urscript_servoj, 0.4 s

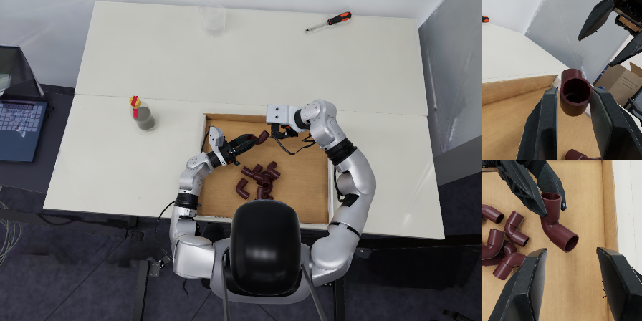R joints -81 -41 48 21 18 39 75, 353 -31 162, 8 57 -82, 100 0 9, 37. L joints -23 19 -2 6 -43 27 -45, 336 27 118, 51 -85 12, -76 -38 52, 22. Camera -24 53 1003, 32 0 -95, 5 -100 2
servoj([-1.4202, -0.7087, 0.8412, 0.3650, 0.3151, 0.6794, 1.3079]) # right
rq_move(139) # right
servoj([-0.3972, 0.3360, -0.0359, 0.1016, -0.7518, 0.4751, -0.7901]) # left
rq_move(186) # left

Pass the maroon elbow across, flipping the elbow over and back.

servoj([-1.4245, -0.7120, 0.8477, 0.3623, 0.3247, 0.6783, 1.3009]) # right
rq_move(136) # right
servoj([-0.5256, 0.2532, 0.2649, 0.3301, -1.3580, 1.2236, -0.3646]) # left
rq_move(225) # left
